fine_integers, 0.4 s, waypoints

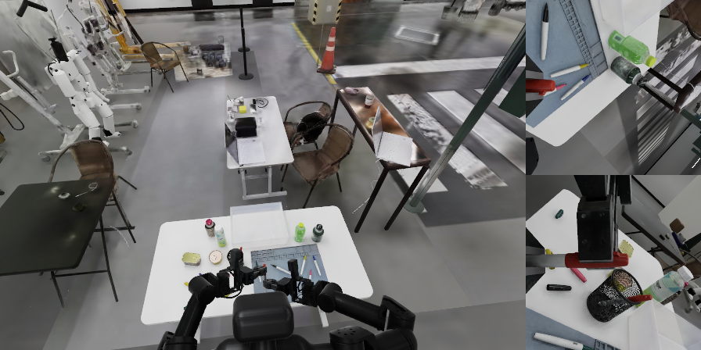R 362 -24 167, 38 83 -42, 58 -56 -59, 11. L 408 -10 213, 41 -82 -41, -58 -57 57, 12. Camera -85 -9 1349, 70 -2 -71, -4 -100 -2
36164,-2427,16735,-20526,-4502,-8055,1072,40756,-965,21316,20494,-4497,8513,1241

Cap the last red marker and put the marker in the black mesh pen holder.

37096,-3321,18181,-20450,-4468,-8427,2646,42530,-698,22539,20495,-4572,8652,0
